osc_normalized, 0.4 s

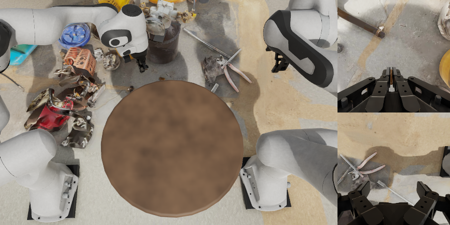R 333 -416 329, 1 0 -100, -100 -2 -1, 85. L 481 68 85, -7 -2 -100, 91 42 -7, 4. Camera -206 -15 1093, 41 -3 -91, -5 -100 1

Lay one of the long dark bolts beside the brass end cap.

[0.000, 0.000, 0.000, 0.000, 0.000, 0.000, -1.00, -0.047, -0.114, -0.165, 0.011, -0.021, 0.019, 1.00]
